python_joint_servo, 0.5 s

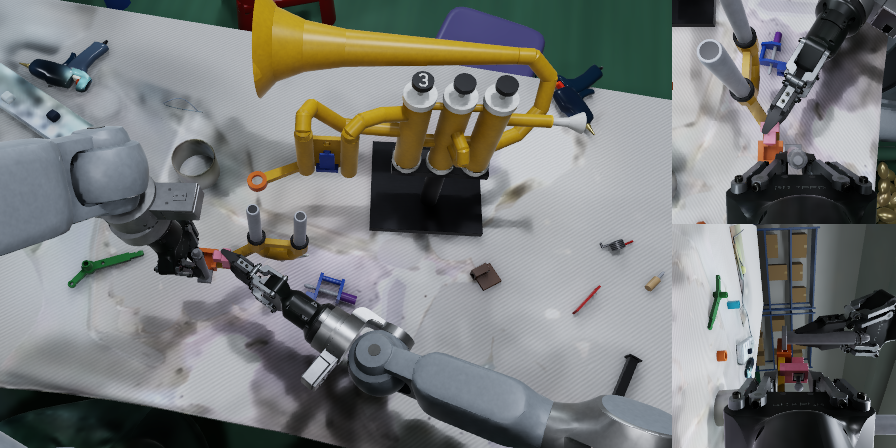R joints -29 77 -63 82 -45 -9 21, 390 301 171, 38 92 5, 3 -7 100, 35. L joints 98 34 -30 -112 -52 19 43, 357 330 188, 1 -19 -98, -99 -15 2, 16. Camera 95 58 1046, 41 9 -91, 21 -98 0
right.servo_j([-0.501, 1.345, -1.094, 1.433, -0.790, -0.153, 0.368])
right.gripper.move(0.035)
left.servo_j([1.710, 0.598, -0.526, -1.947, -0.908, 0.330, 0.758])
left.gripper.move(0.016)

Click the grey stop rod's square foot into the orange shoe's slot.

right.gripper.move(0.000)
left.servo_j([1.722, 0.601, -0.536, -1.937, -0.911, 0.327, 0.759])
left.gripper.move(0.000)
